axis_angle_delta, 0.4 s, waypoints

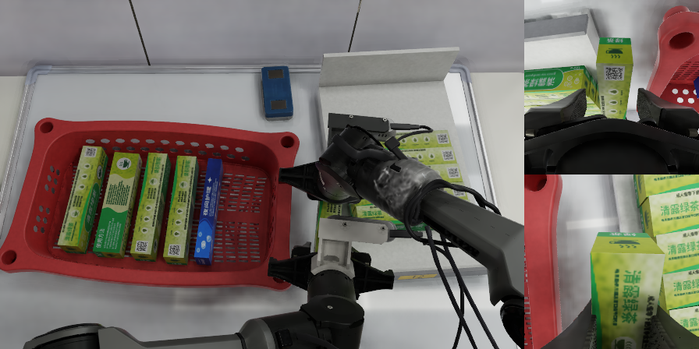R 332 -117 131, 27 -4 -96, -15 -99 0, 26. L 227 -103 136, 62 -12 -77, 16 99 -3, 54. Camera 7 0 868, 43 -1 -90, -3 -100 0

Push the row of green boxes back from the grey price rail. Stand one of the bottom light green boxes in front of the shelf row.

right position: -4.2 -1.4 2.6; rotation: -0.06 0.25 0.97 28.9; gripper: 0.9
left position: -0.5 10.6 0.5; rotation: 0.60 0.80 -0.03 6.0; gripper: 5.4
